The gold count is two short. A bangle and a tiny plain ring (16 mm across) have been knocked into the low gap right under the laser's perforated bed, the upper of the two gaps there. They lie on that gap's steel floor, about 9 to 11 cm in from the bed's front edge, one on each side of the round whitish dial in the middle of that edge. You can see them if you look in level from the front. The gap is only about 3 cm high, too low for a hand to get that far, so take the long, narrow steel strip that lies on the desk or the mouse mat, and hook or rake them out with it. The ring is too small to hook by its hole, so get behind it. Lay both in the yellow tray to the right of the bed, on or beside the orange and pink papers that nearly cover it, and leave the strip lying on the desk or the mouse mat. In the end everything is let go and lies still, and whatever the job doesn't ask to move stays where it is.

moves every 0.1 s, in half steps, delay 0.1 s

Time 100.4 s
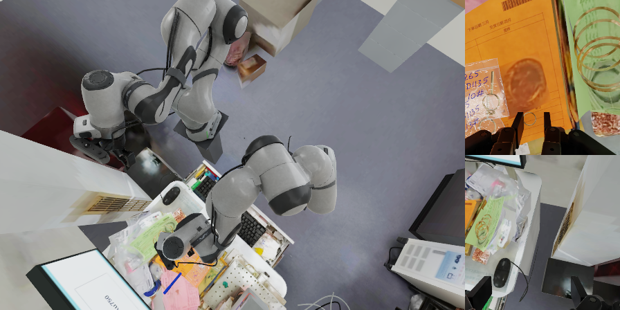C576 R395696290472587460414496551088e488651410 L445777214491599493442500582027e529642272

L497494495
L503494494
L504494495
L504494498
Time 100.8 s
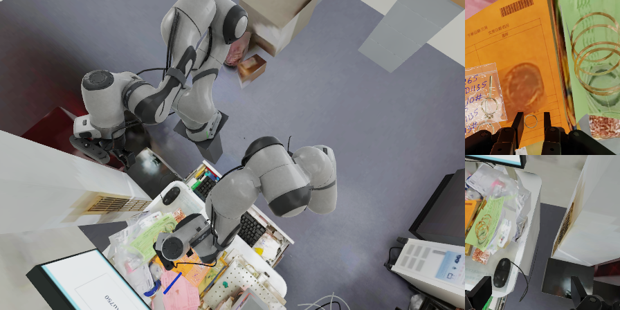C576 R395696290472587460414496551088e488651410 L444776213490599493442500582027e529642271

L503494501
L504496503
L504496503
L504496503
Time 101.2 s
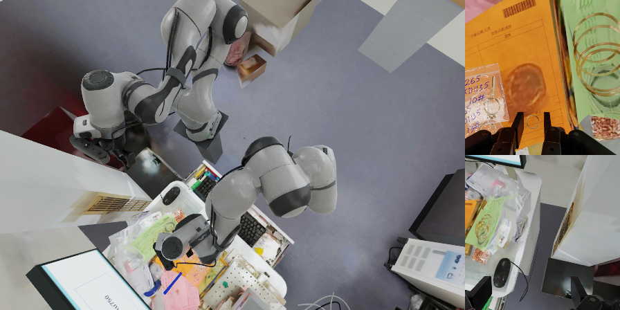C576 R395696290472587460414496551088e488651410 L444776213490599492442501582027e529642271

L504496503
L502496504
L502496504
L505498504
L505500504
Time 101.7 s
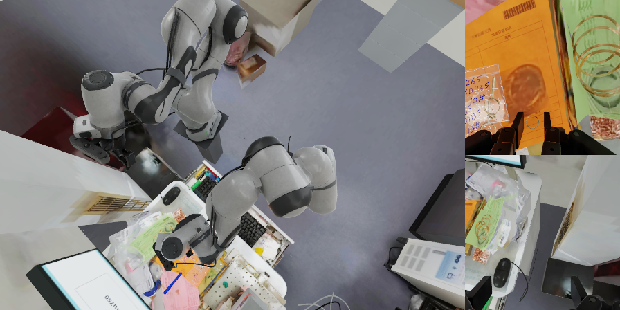C576 R395696290472587460414496551088e488651410 L443776213490599492442500582027e530642271

L506500503
L505500502
L505500502
hold
hold
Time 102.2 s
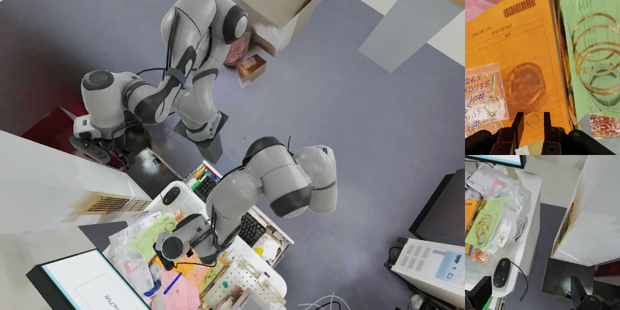C576 R395696290472587460414496551088e488651410 L444776213490599493442500582027e530642271

hold
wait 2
L503472501
L508444502497502499500
L539444509491502505500
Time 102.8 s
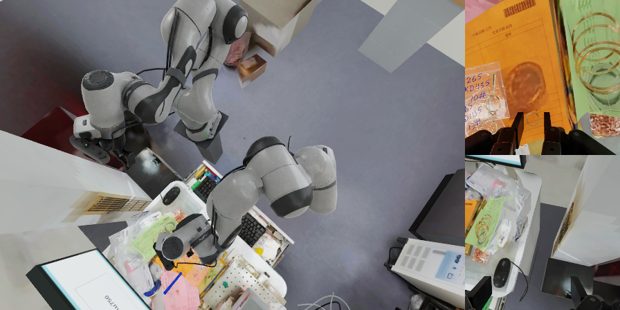C576 R395696290472587460414496551088e488651410 L444775213490599492442501582027e531641271

L570454517487502509500
L580472523488502511500
L591496526490496515500
L595510522492490518500
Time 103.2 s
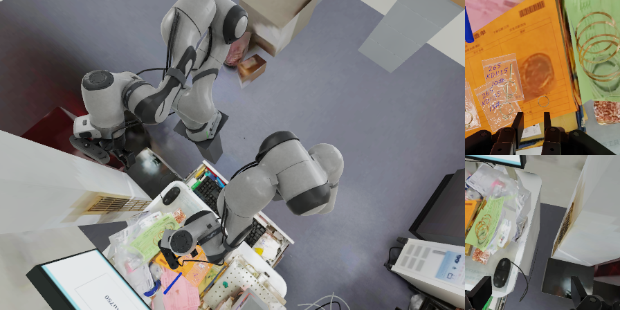C576 R395696290472587460414496551088e488651410 L452768214485598486443504582027e540634273

L590514516492486518500
L592518508492482520500
L591518501493480522500
L588518496493480522500
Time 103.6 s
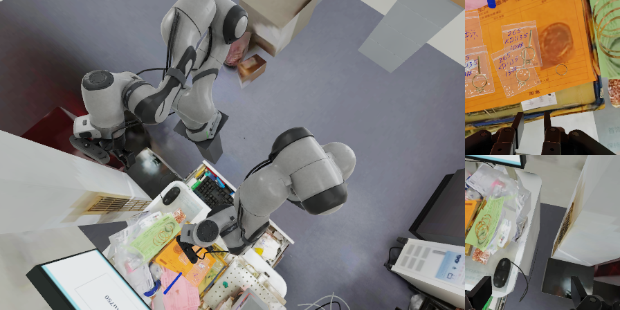C576 R395696290472587460414496551088e488651410 L464772216479596481438502578027e546631273

L591518488494480519500
L591516479496478518500
L570510479497482515500
L570504470498482513500
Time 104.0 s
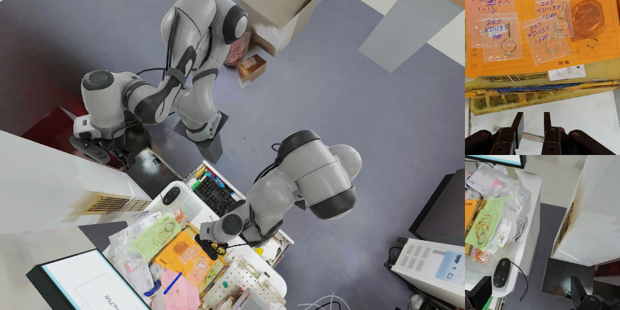C576 R395696290472587460414496551088e488651410 L480776215472593475430498572027e550629269

L571502462496484514500
L569502463497486511500
L576500455496488509500
L580498451495490507500
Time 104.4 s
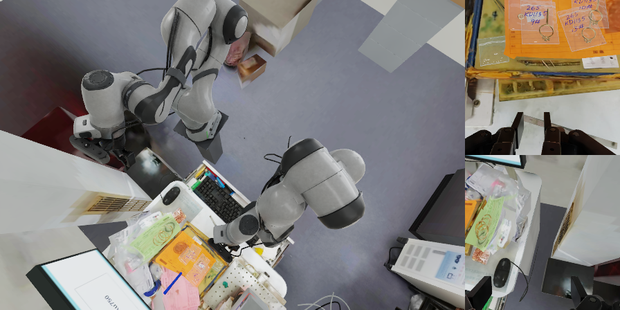C576 R395696290472587460414496551088e488651410 L490778210469591472426496567027e553629264

L580496446495490507500
L562494458496492505500
L561490452496494502500
L560486447496498500500
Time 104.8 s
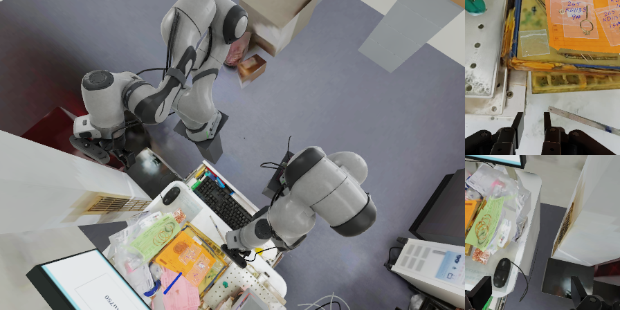C576 R395696290472587460414496551088e488651410 L501778205468590470424495565027e557628260

L566482437494500501500
L561482440494500501500
L558482442493500499500
L548482450494502497500
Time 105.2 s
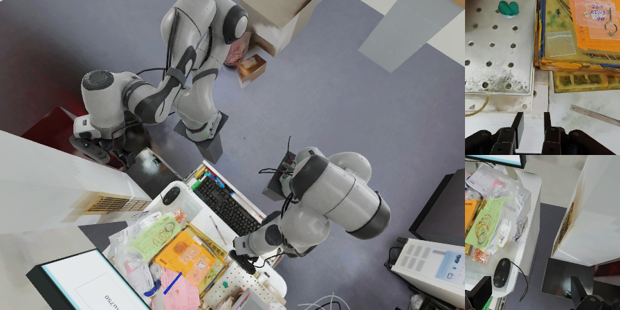C576 R395696290472587460414496551088e488651410 L508776199468589469424496565027e561628257

L541484453494504497500
L537486458495504496500
L534490462495502496500
L532492463497502495500
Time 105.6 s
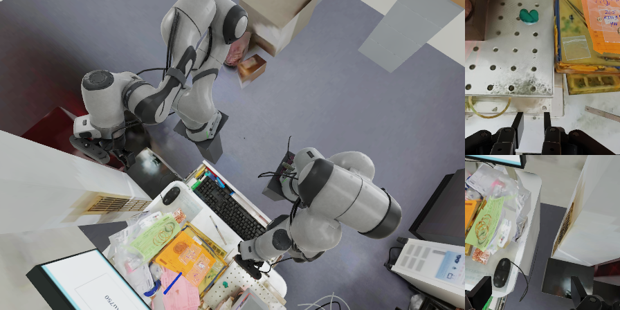C576 R395696290472587460414496551088e488651410 L513774195467589467425497566027e565627256

L530494466497502495500
L530494466497502495500
L530494466497500495500
L527494465499500494500
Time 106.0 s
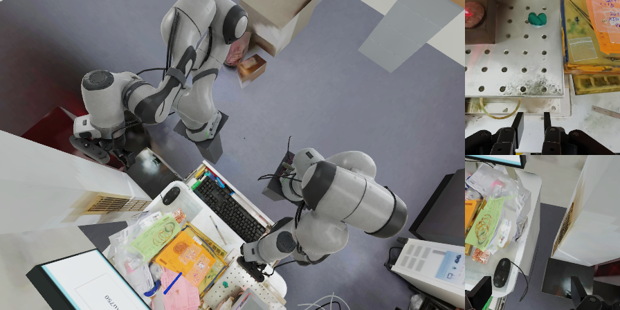C576 R395696290472587460414496551088e488651410 L515773193466588467426497568027e567626256

L524496469499500494500
L521498471499498494500
L517500473499498494500
L514502475499498494500
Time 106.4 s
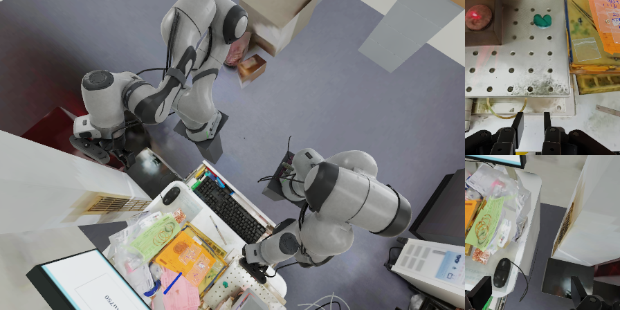C576 R395696290472587460414496551088e488651410 L517772192466588467427498568027e569626256

L515502476499498494500
L515502476499498494500
L510500476499498494500
L506500481
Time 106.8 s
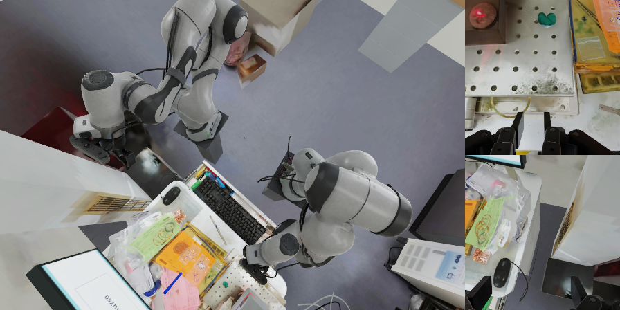C576 R395696290472587460414496551088e488651410 L518772191468589467426499568027e569626256

L501498488
L498500496
hold
L497502504
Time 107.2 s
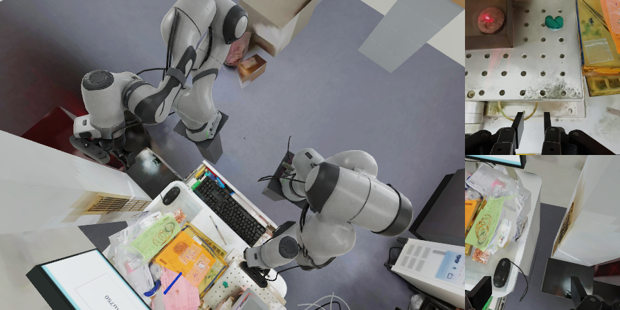C576 R395696290472587460414496551088e488651410 L519772188469589466426500567027e569626256

hold
hold
hold
hold
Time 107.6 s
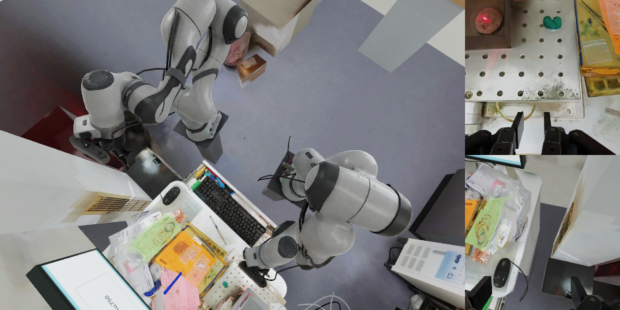C576 R395696290472587460414496551088e488651410 L518772189469589466426500567027e568626256

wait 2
L496514493
L492524489
L489530483
L484532479
L479530477
L479524482
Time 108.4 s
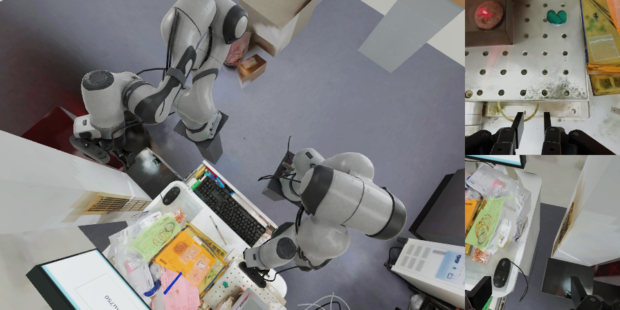C576 R395696290472587460414496551088e488651410 L519775187471590466426502567027e565628254

L478522484
L476520485498502505500
L476520485499500507500
L478520489499500507500
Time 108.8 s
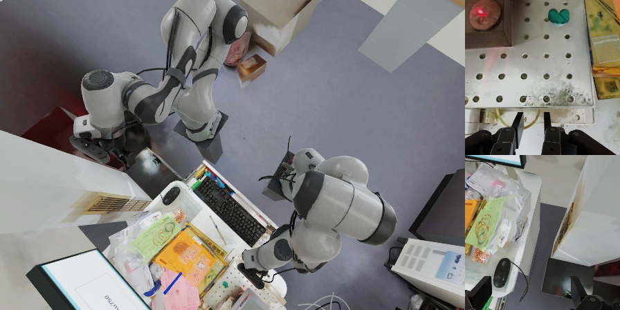C576 R395696290472587460414496551088e488651410 L518777186472590466426502567027e562629251

L481518490501500506500
L483516493501500506500
L484510495501500506500
L485508497499500507500
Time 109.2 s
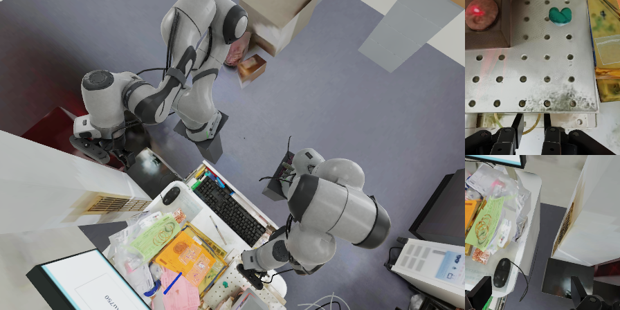C576 R395696290472587460414496551088e488651410 L517779184472590466426502567027e559630250

L483506498499500507500
L484506500499500507500
L488506499
L492506498
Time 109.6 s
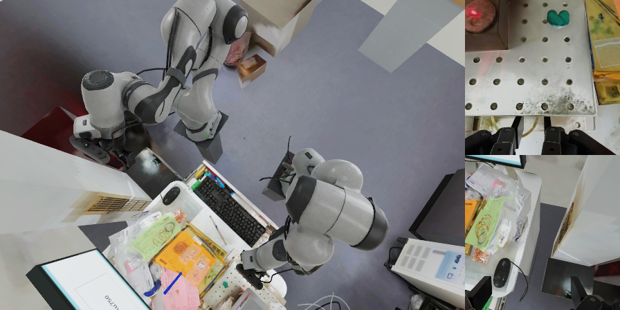C576 R395696290472587460414496551088e488651410 L516779184470589466426501567027e558631249

L496502497
hold
hold
hold
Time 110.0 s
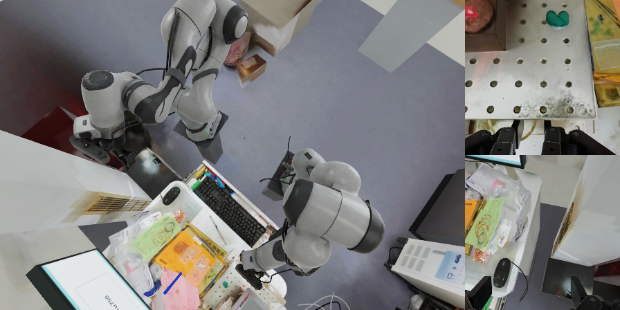C576 R395696290472587460414496551088e488651410 L515780184469589466426500567027e557632247

hold
L501498502500500500474
L501498502500500500474
L501498502500500500477
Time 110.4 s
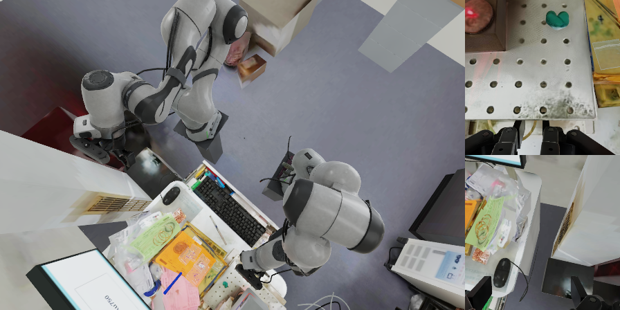C576 R395696290472587460414496551088e488651410 L515780184469589466426500567014e557632247

L501498502502500499486
L501498502502500499495
hold
hold
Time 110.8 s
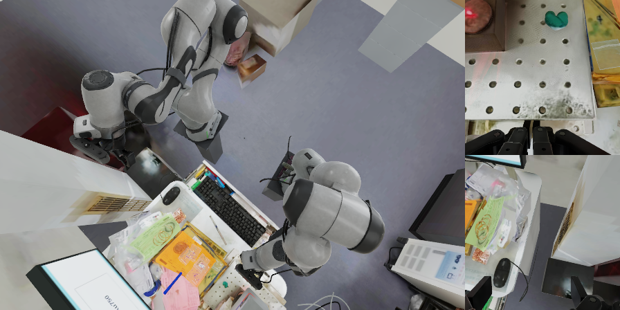C576 R395696290472587460414496551088e488651410 L515780184469589466426500568005e557632247

hold
hold
hold
hold
L514488513
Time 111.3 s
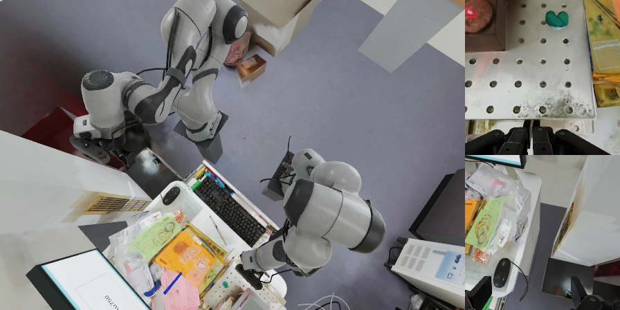C576 R395696290472587460414496551088e488651410 L515780184469589466426500567005e558632248

L525478525
L537458539
L548442552
L541448544
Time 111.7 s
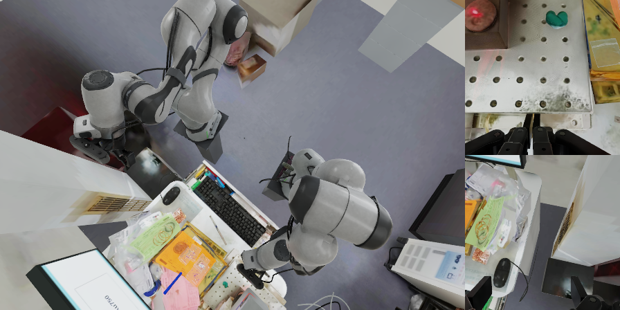C576 R395696290472587460414496551088e488651410 L518776186470589466426500567005e563629251

L527462538
L515480528
L509492518
L508500511
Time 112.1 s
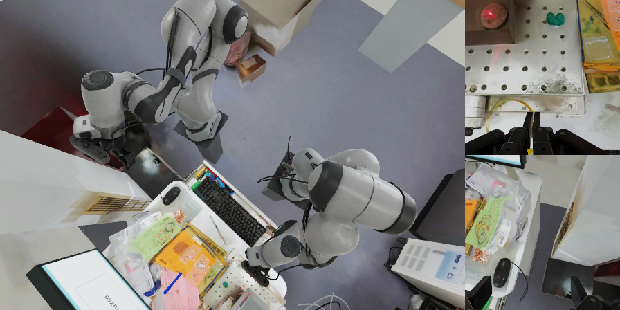C576 R395696290472587460414496551088e488651410 L520771190469589466426499567005e571625257

L509504509
L508504507
L506502503
L502498499
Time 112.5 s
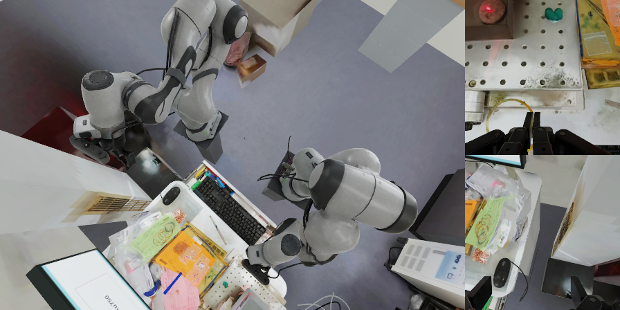C576 R395696290472587460414496551088e488651410 L521772191470589467426500567005e572625257

L501496497
L498496496
hold
hold
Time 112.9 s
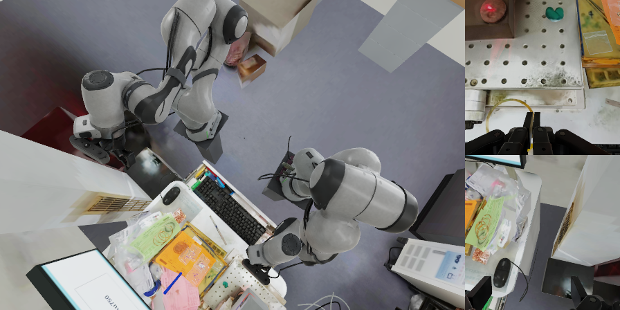C576 R395696290472587460414496551088e488651410 L521772191470589466426500567005e572625258

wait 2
L487490518509494500496
L477478537519488497496
L463468558529482496496
L452454571536480495496
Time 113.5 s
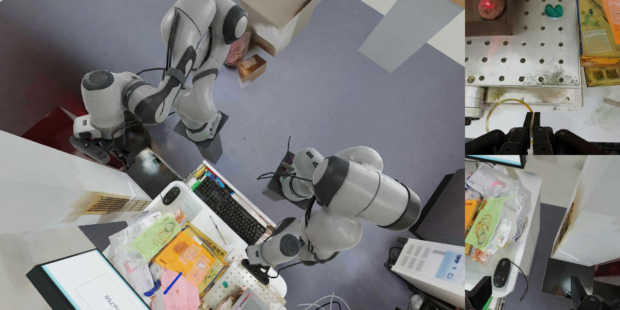C576 R395696290472587460414496551088e488651410 L520771194473592471424498564005e577624261

L445446575537478496496
L442444574536478495496
L453454557528482494496
L452458555526482493496e546502514
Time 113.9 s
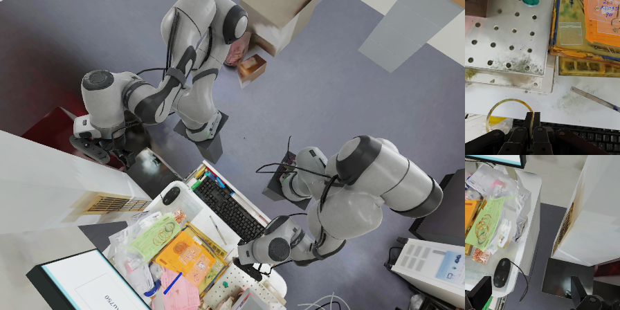C576 R395696290472587460414496551088e488651410 L514766205476596484419489557005e587623268

L448460555527482490496e528502506
L443460560527482488496
L435460557523484488496
L431462553519486485496
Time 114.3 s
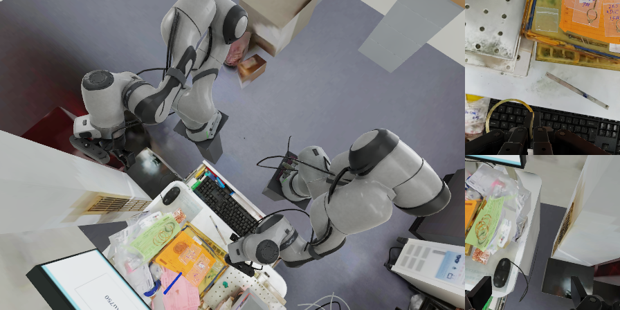C576 R395696290472587460414496551088e488651410 L505760216480598497414484549005e593623270

L428464552517488484496
L444474535510492485496
L436482525504496486496
L429490520499500485496
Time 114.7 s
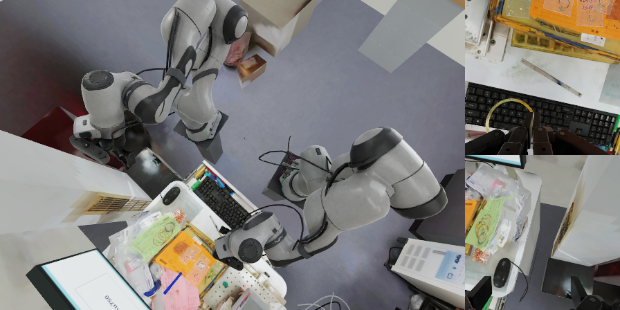C576 R395696290472587460414496551088e488651410 L497755224483599504413483546005e592623270

L416494522498502483496
L431498514498500483496
L422506503492506484496
L414512491485510485496
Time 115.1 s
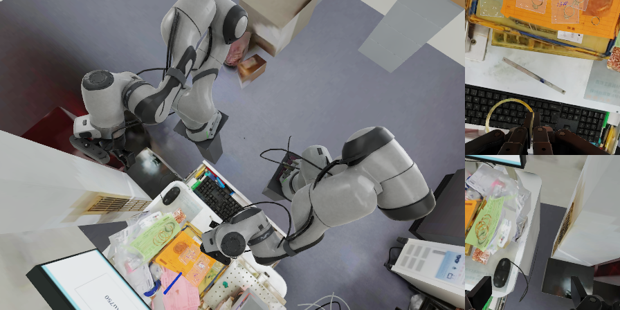C576 R395696290472587460414496551088e488651410 L488753229487599504414487549005e585623270

L402516486481514485496
L421516483484510486496
L419522471480514488496
L417526458476516490496
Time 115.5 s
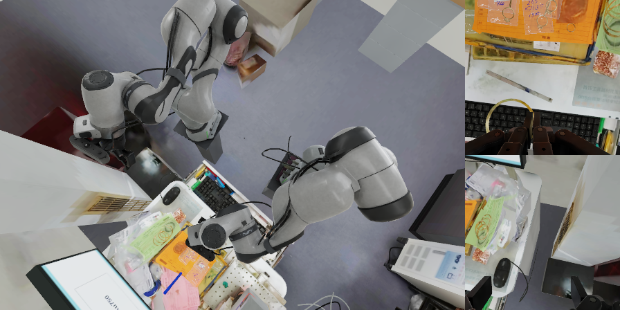C576 R395696290472587460414496551088e488651410 L475754231490599498418492557005e573623269

L406528450473520492496
L421524458477514494496
L418530453478516498496
L415532446478516501496
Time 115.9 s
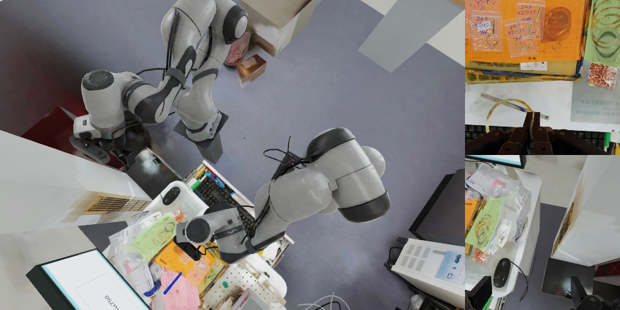C576 R395696290472587460414496551088e488651410 L467755227491599491423499564005e564625269

L405534437477520503496
L422530446480516501496
L420532443483516502496
L416534436484516504496
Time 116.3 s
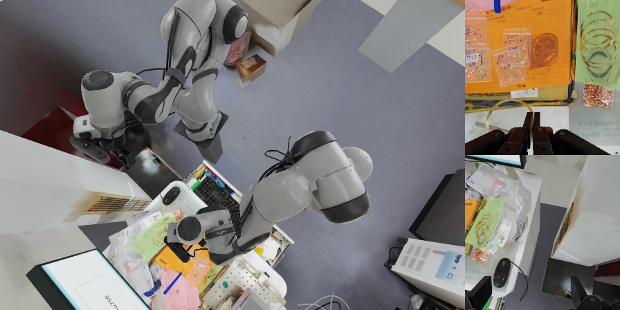C576 R395696290472587460414496551088e488651410 L457757222487598484428502570005e555627269

L410534428483518507496
L426532437486514503496
L425536436487514505496
L420536434490514507496
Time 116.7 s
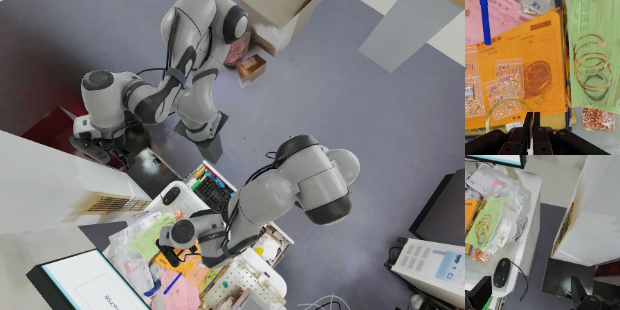C576 R395696290472587460414496551088e488651410 L447759214483596480434504575005e547631267

L412538429490514512496
L428536441493510508496
L428540441496508509496
L425542445498508510496
